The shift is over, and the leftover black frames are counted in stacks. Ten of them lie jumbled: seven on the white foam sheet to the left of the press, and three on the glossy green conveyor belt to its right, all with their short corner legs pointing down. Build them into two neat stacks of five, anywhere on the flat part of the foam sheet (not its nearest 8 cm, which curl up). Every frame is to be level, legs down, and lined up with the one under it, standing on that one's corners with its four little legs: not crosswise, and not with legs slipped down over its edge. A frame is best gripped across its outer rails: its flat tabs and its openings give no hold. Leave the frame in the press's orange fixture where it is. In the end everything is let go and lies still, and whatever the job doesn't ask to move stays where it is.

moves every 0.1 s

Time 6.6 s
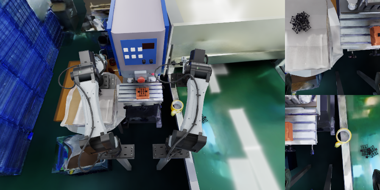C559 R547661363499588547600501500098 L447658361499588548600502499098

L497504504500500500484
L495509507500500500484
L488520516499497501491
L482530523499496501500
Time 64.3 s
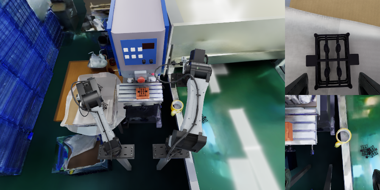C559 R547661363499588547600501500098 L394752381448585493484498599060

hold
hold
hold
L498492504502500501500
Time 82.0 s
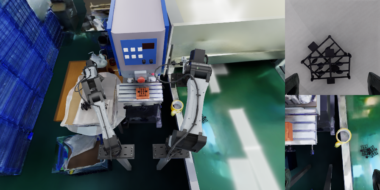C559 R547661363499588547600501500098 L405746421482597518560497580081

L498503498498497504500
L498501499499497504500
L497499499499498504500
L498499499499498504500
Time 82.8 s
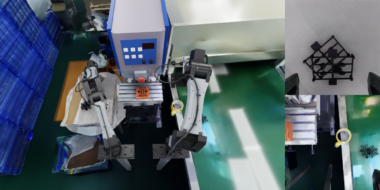C559 R547661363499588547600501500098 L404747421478596516558499582081

hold
hold
hold
hold
L499502500
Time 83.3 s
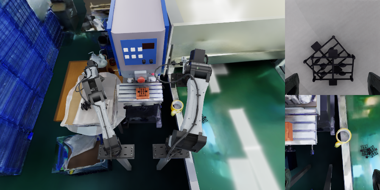C559 R547661363499588547600501500098 L404747421478596516557500582081

L500505500
L500510500
L500516500
L500520500499501500500
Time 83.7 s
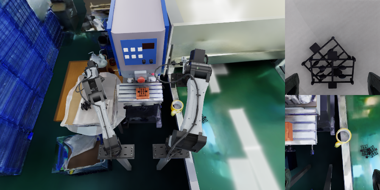C559 R547661363499588547600501500098 L404749421478596516557500582081

L500522499
L501519498
L500513499
L500505501
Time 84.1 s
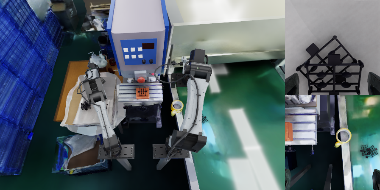C559 R547661363499588547600501500098 L404754421478597514557501582081

L500502501
L500502499
L501503498
L501503498
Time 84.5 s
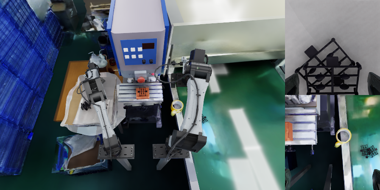C559 R547661363499588547600501500098 L404754421478596515557500582081

L501503498
L501501498
hold
hold
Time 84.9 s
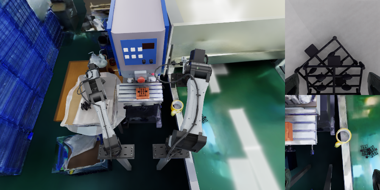C559 R547661363499588547600501500098 L404756421478597514557501582081

hold
L500497501
L500497501
L500497501500500500473
L500497501500500500473
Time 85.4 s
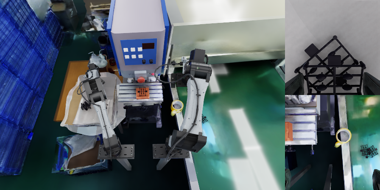C559 R547661363499588547600501500098 L404756421478597514558501582066

L500497501500500500485
L500497501500500500493
L499497501501500500493
L499497502501500500493
L499497502
L500498501
L499491504502500501490
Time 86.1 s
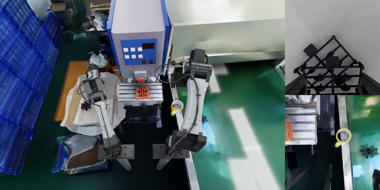C559 R547661363499588547600501500098 L404756421478597514558501582062

L498484506503500501490
L498471505504500501490
L498458505504500502490
L497447499505501502490
